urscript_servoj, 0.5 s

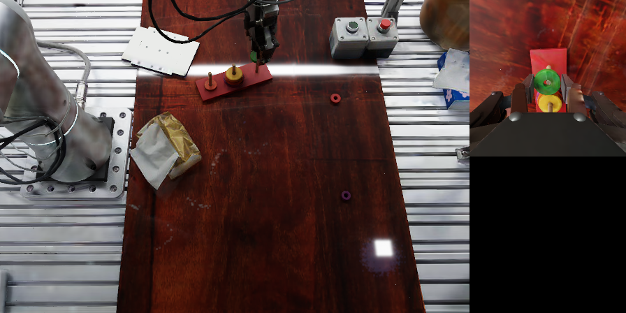R joints -5 -27 41 131 -34 57 44, 409 216 78, 0 0 -100, 31 -95 0, 35. Camera 360 -353 847, -1 38 -93, 100 0 0
servoj([-0.0953, -0.4720, 0.7220, 2.2876, -0.5871, 0.9951, 0.7724])
rq_move(162)

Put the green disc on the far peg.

servoj([-0.0700, -0.4992, 0.6777, 2.3009, -0.6369, 1.0363, 0.8066])
rq_move(255)
